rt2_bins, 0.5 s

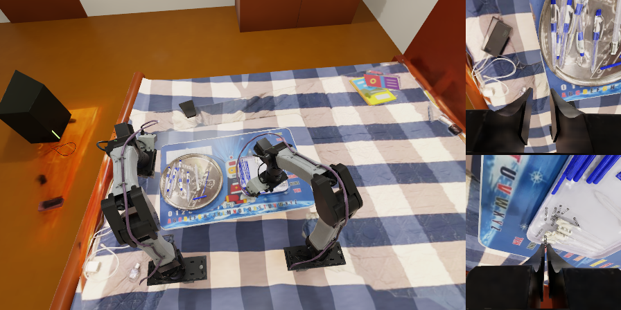R 283 -160 65, -2 0 -100, 87 50 -2, 3. L 330 336 142, 29 -7 -95, -18 -98 1, 24. Camera -142 41 981, 53 -3 -85, -9 -100 -2

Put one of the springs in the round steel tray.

0 133 183 130 137 120 120 255 128 128 128 128 128 128 184
